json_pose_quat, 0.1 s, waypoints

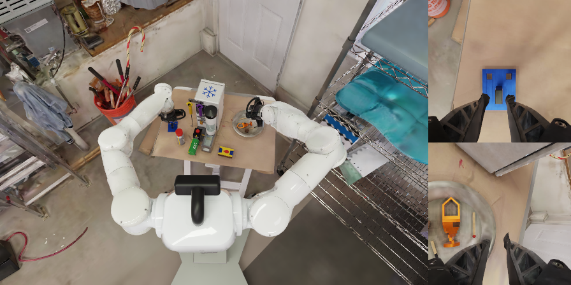R 588 -219 118, 56 32 -76, 77 15 62, 15. L 549 197 60, 9 1 -100, 4 -100 0, 25. Camera -152 -43 1199, 45 0 -89, 2 -100 0
{"right": {"position": [0.588, -0.219, 0.118], "rotation": [0.133, 0.570, 0.747, 0.316], "gripper": 0.015}, "left": {"position": [0.549, 0.197, 0.060], "rotation": [0.003, -0.999, -0.021, -0.044], "gripper": 0.025}}

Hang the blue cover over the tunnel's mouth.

{"right": {"position": [0.587, -0.218, 0.117], "rotation": [0.132, 0.571, 0.746, 0.317]}, "left": {"position": [0.550, 0.199, 0.027], "rotation": [0.003, -0.999, -0.024, -0.045], "gripper": 0.026}}
